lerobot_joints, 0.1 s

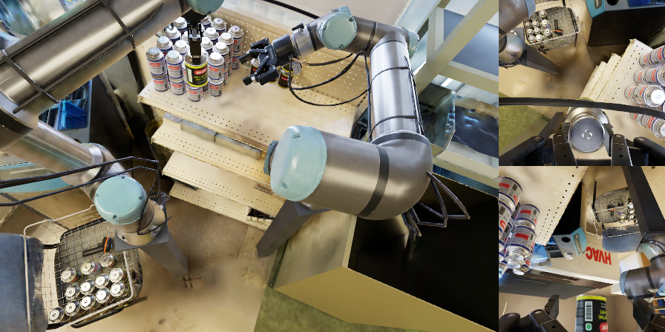R joints 64 -122 124 -62 -37 -125, 305 -69 332, 7 85 -52, -100 9 1, 88. L joints 33 -104 93 -78 -90 38, 316 61 393, 0 1 -100, 100 -9 0, 44. Camera -298 107 876, 45 -20 -87, -22 -97 11
{"right_j1.pos": 64.4, "right_j2.pos": -122.4, "right_j3.pos": 123.7, "right_j4.pos": -61.6, "right_j5.pos": -37.5, "right_j6.pos": -125.4, "right_grip.pos": 100, "left_j1.pos": 33.2, "left_j2.pos": -104.2, "left_j3.pos": 93.0, "left_j4.pos": -78.3, "left_j5.pos": -90.1, "left_j6.pos": 38.3, "left_grip.pos": 50}

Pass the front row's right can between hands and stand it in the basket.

{"right_j1.pos": 64.4, "right_j2.pos": -122.5, "right_j3.pos": 123.5, "right_j4.pos": -61.5, "right_j5.pos": -37.6, "right_j6.pos": -125.3, "right_grip.pos": 100, "left_j1.pos": 33.5, "left_j2.pos": -104.4, "left_j3.pos": 93.0, "left_j4.pos": -78.3, "left_j5.pos": -90.1, "left_j6.pos": 38.4, "left_grip.pos": 23}
